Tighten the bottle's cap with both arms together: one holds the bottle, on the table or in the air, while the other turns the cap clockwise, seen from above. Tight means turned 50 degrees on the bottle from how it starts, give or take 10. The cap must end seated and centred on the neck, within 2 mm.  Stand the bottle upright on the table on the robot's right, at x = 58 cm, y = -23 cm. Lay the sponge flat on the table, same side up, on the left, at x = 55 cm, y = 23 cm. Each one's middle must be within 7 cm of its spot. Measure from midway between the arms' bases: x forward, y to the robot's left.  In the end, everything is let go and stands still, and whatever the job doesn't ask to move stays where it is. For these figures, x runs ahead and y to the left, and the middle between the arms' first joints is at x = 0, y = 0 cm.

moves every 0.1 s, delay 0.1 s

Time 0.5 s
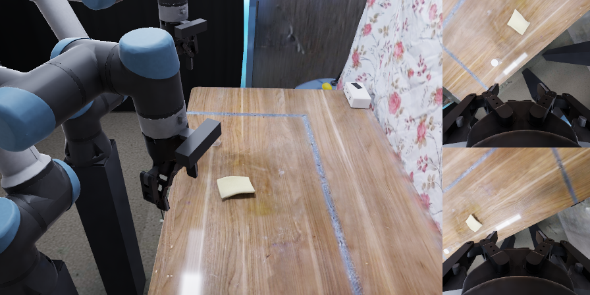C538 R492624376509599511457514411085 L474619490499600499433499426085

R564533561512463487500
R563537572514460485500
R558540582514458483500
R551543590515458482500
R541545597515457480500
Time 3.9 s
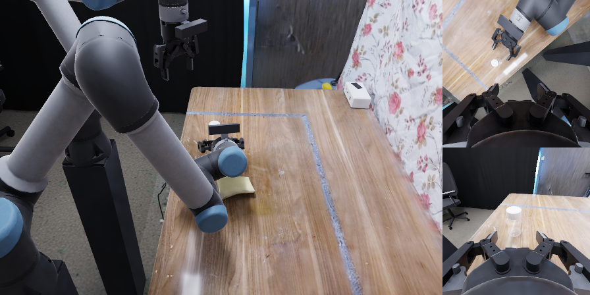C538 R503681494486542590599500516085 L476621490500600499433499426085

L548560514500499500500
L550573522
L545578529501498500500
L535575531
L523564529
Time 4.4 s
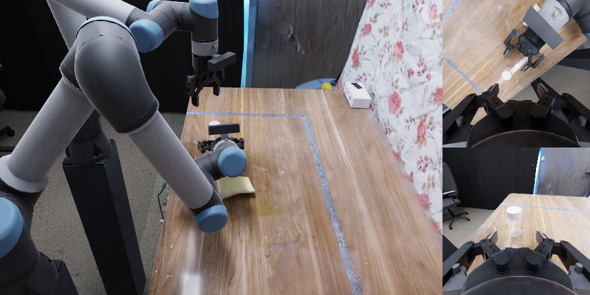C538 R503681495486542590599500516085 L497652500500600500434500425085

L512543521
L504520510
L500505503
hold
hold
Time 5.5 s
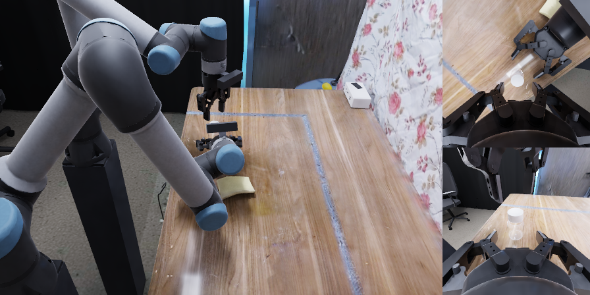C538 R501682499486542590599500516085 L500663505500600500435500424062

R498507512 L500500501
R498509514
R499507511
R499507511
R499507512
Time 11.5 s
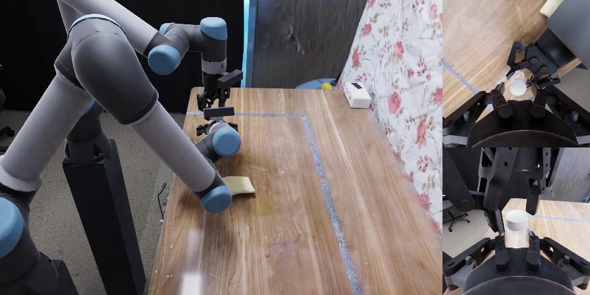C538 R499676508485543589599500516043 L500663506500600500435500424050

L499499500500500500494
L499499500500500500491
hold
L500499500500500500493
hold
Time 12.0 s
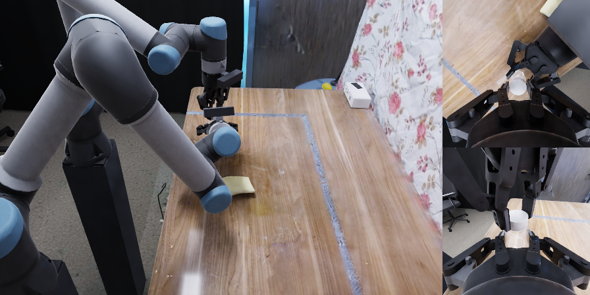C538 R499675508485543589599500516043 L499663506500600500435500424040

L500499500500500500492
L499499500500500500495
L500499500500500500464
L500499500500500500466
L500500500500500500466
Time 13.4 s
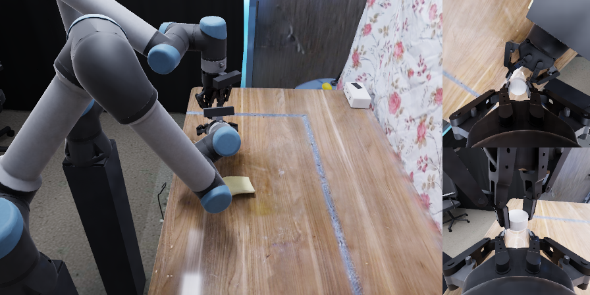C538 R499675508485543589599500516043 L500662506500600500414500448034

L500500500500543500490
L500500500500539500490
L500500500500535500490
L500500500500525500490
L500500500500517500490
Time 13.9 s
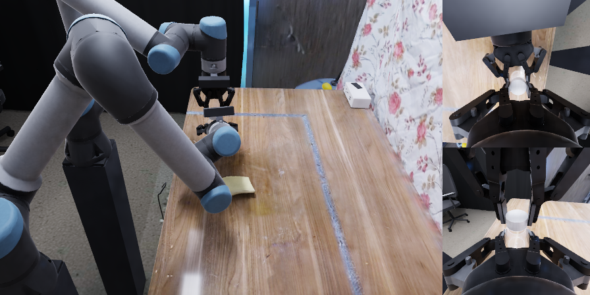C538 R499675508486543589599500516043 L499662506500600500400500505034

L500500500500507500490
hold
hold
hold
L500500500500500500516
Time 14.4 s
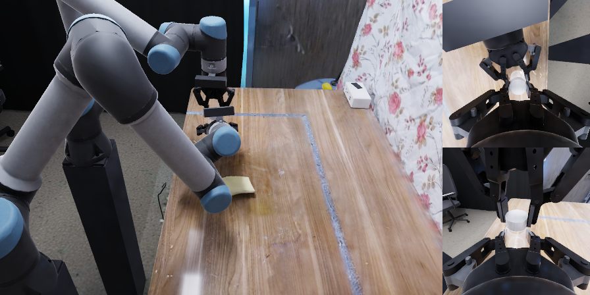C538 R499675508485543589599500516043 L499662506500600500401500511034

L500500500500500500516
L500500500500500500516
L500500500500500500509
hold
hold
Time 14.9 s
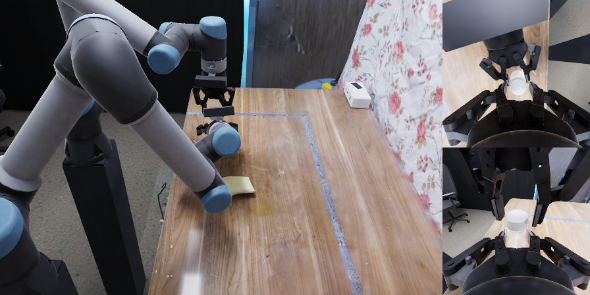C538 R499675508485543589599500516043 L499662506500600500401500511050

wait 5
L500493500500500500535
L500485500500500500535
L500470500500500500533
L500461500500500500520
L501470500500500500508
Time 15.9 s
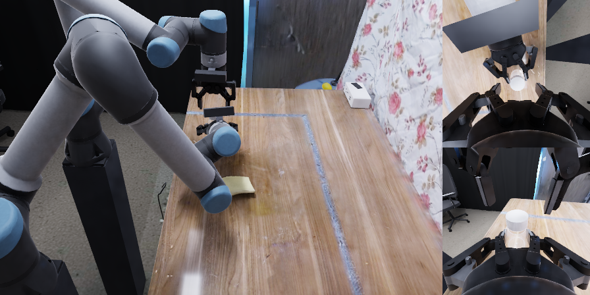C538 R499675508485543589599500516043 L499654506500600500401500511085

L501487500
hold
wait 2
R505501494500501500490
R519501478500504500490
R538501453500509500490
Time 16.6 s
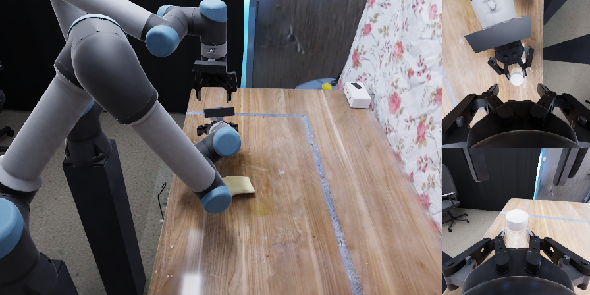C538 R501676506487543589599500515043 L499650506500600500401500511085

R554501428500514500490
R563501405500518500490
R565501385500521499490
R561500370500523499490
R553499359500524499490
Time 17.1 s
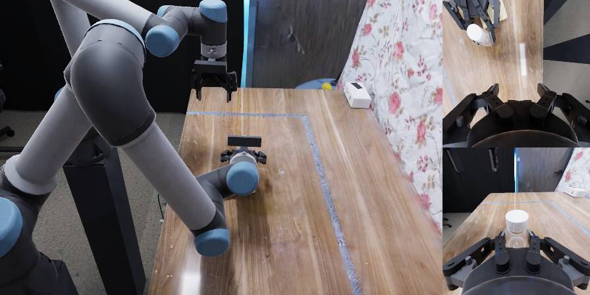C538 R529677462512543590599500486043 L499650506500600500401500511085

R541499355500525500490
R527499356500525500490
R514499363500524500490
R503499375500522499490
R495498391500520499490
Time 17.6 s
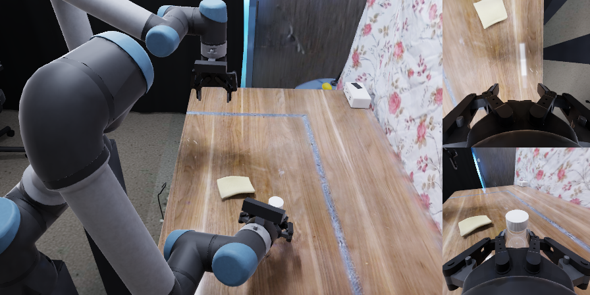C538 R541678398545543578587501450043 L499650506500600500401500511085

R490498411500517499490
R489498434500513499490
R492498461500508499490
R496498484500504500490
R499497497
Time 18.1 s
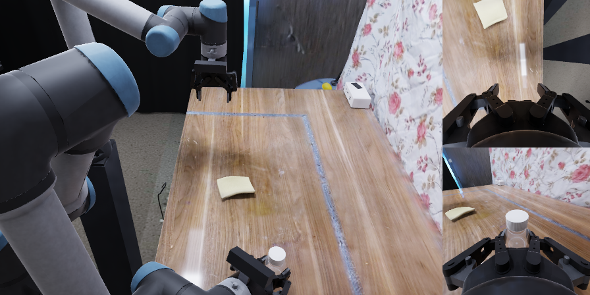C538 R538679371559542569576501435043 L499650506500600500401500511085

R500498500
R500497500
R500498500
R500498500
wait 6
L502501497500502500500
L507504490500508500500
L513509479500516500500
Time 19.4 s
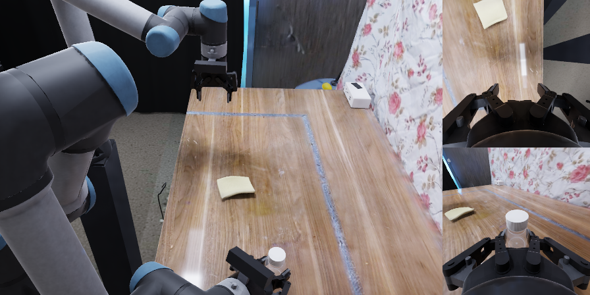C538 R538678370559542569575501434043 L500651505500600500401500514085

L519514467500525500500
L523519457500532500500
L526522448500537500500
L525526442500540500500
L522529437500542500500
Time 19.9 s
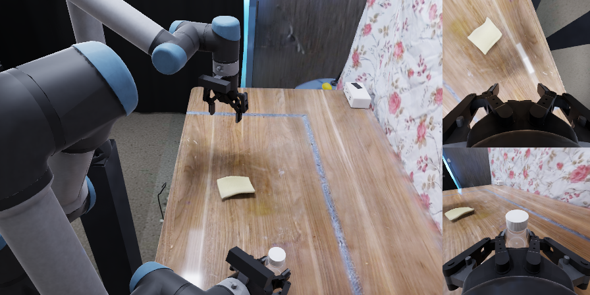C538 R538678370559542569575500434043 L511659485500600500420500560085

L518531434500543500500
L514531434500543500500
L510530437500540500500
L506528443500536500500
L502524451500530500500
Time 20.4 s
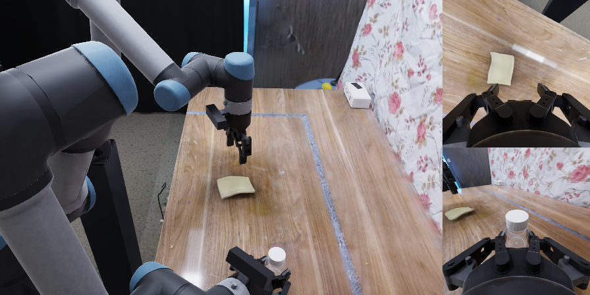C538 R538678370559542569575501434043 L517673457500600500472500596085

L500519462500523500500
L499512476500514500500
L500506489500506500500
L499501497
hold
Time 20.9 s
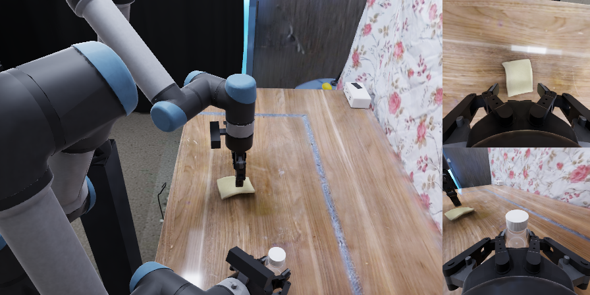C538 R538678370559542569575501434043 L518678447500600500493500600085

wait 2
R500504500 L498506501500499500500
R500509500 L496512502500497500500
R500513500 L495516502500496500500
R500513500 L496517502
R500513500 L497517501
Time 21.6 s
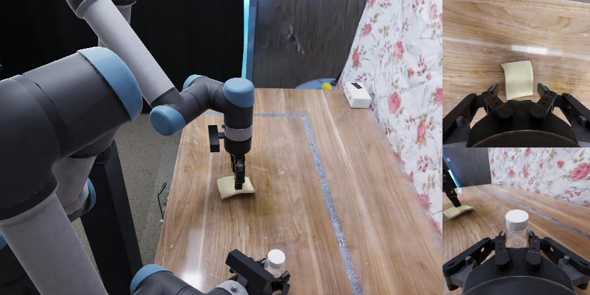C538 R538681371559542568575500434043 L517682447501600500490501599085

R500512500 L498518502
R500509500 L498512501
R501508500 L498513501
R501508499 L498514501
R501508499 L498514502
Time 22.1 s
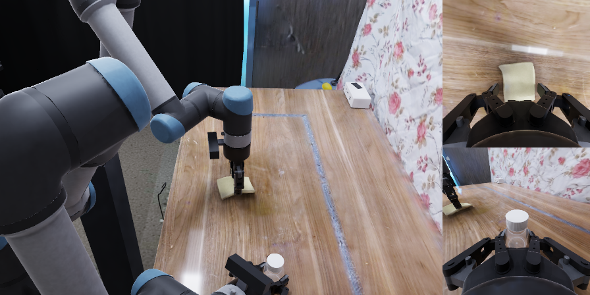C538 R538685371559542568575500434043 L516688447501600500490501599085

R500506500 L498510501
R501505500 L498508501
R501504500500500500530 L499506501501500501460
R500503500500499500530 L499504501501500501460
R500502500500499500530 L499502501500500501460
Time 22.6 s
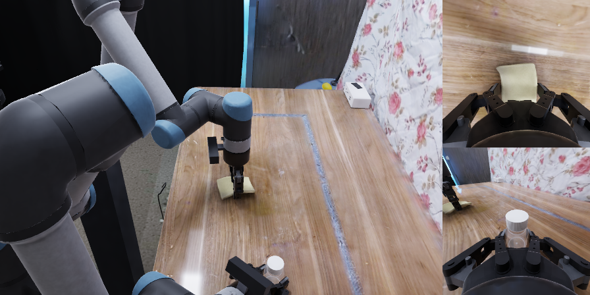C538 R538686371559542568575500434050 L516691447500600500490500599070

R500502500500500500523 L498502501500500500460
R501501499500500500511 L498502501500500500460
L498502501501500500460
L499501501500500501460
L499501501
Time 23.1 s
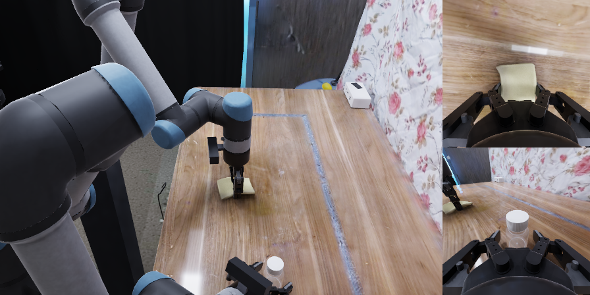C538 R538686371559542569576500435072 L516691447500600500490500599069

L499501501
L498502501
L498502501
L499502501
R498496497500500500513 L499499501
R495491494500500500513 L499496501
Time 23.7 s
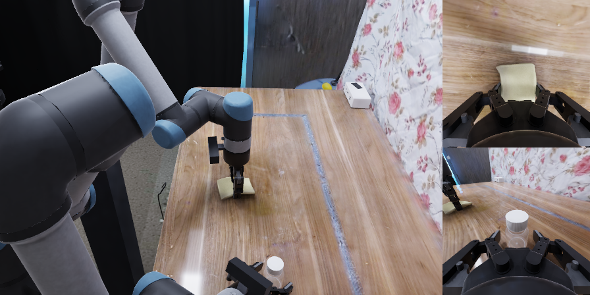C538 R538686370559542569576500435073 L516691447500600500490500599069

R493487492500500500512 L499494501
R493487492 L500493500
R496491495 L500494500
R488477487 L500480500
R479462478 L500466500
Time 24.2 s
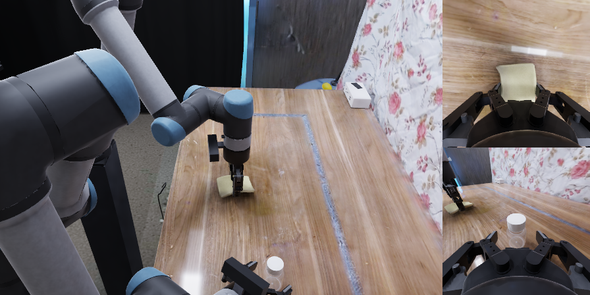C538 R535681367558542569576501435085 L516689448499600500490500599069

R482465480 L501470499
R493484491 L501486499
L501498499
L501498500
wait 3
L506500509500497499490
L520504534500491499490
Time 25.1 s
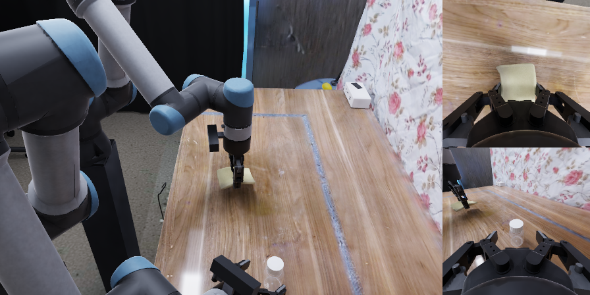C538 R531673362559542569576500435085 L516681448500600500489500599068

L534509567500483500490
L539513590500479500490
L533514590500479500490
L521511566500485500490
L509507532500493500490
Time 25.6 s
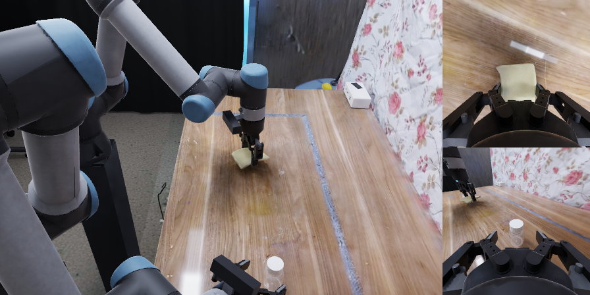C538 R531673362559542569576500435085 L530686482500600500462500593068

L502503508
hold
hold
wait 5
L500507500
L500512500
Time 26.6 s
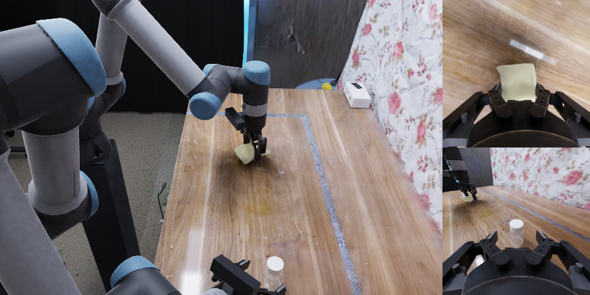C538 R531673362559542569576500435085 L531687484501600500461500592068

L500514501
L499510501
L499508501
L499505500500500501516
L499503500500500501516
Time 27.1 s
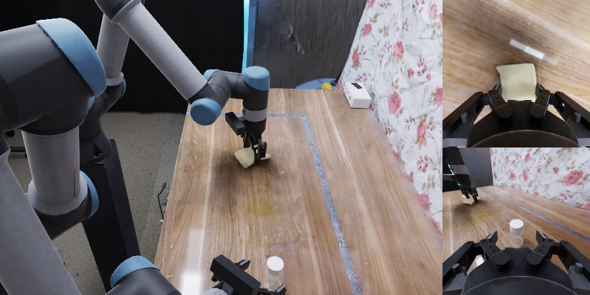C538 R531673362559542569576500435085 L531691484500600500461500592068

L499501500500500501516
L499501501500500500510
hold
hold
hold
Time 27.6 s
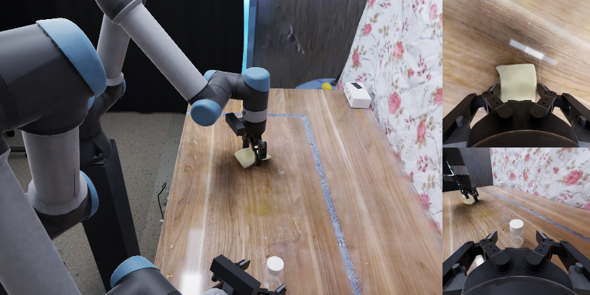C538 R531673362559542569576500435085 L531691484500600500461500592084

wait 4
L499488500
L500477500
L500455499
L501443499
L502456499
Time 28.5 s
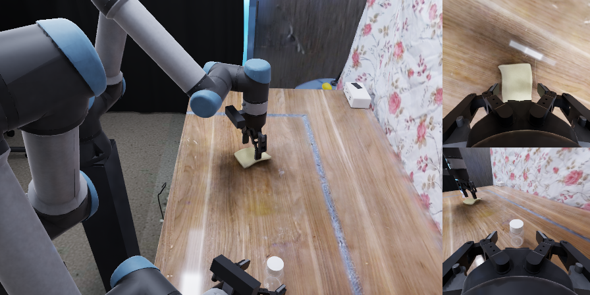C538 R531673362559542569576500435085 L530679484499600500461500592084

L502480499
L502497499
L502497499
L502497499
L501497499
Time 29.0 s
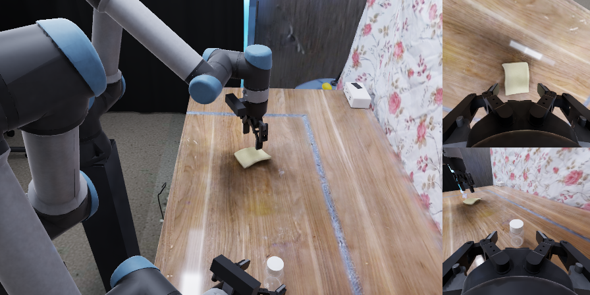C538 R531673362559542569576500435085 L530674484499600500461500592084

L501498499
L501498499
L501498499
L501498499
L501498499
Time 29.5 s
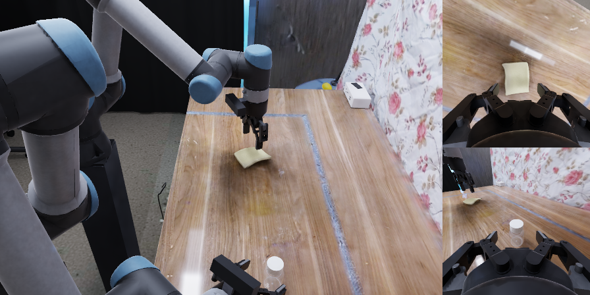C538 R531673362559542569576500435085 L530674484500600500461500592084

L501498499
hold
hold
hold
hold
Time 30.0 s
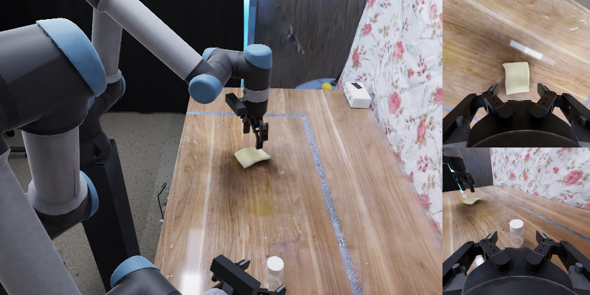C538 R531673362559542569576500435085 L530674484500600500461500592084

hold
hold
hold
hold
hold
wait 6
done
